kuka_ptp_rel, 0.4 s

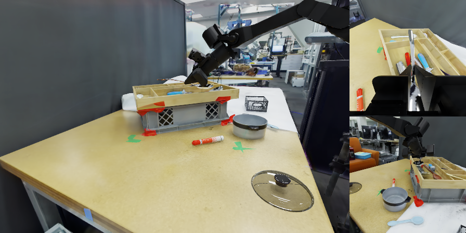R joints -4 136 119 -22 -18 -32, 643 5 196, 76 26 -60, 48 -84 24, 5. Camera 234 578 298, 61 -72 -34, -77 -63 -3

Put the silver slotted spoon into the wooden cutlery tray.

PTP_REL {A1 -1.20, A2 7.39, A3 5.37, A4 3.96, A5 -0.40, A6 0.58}
GRIP(0.0)
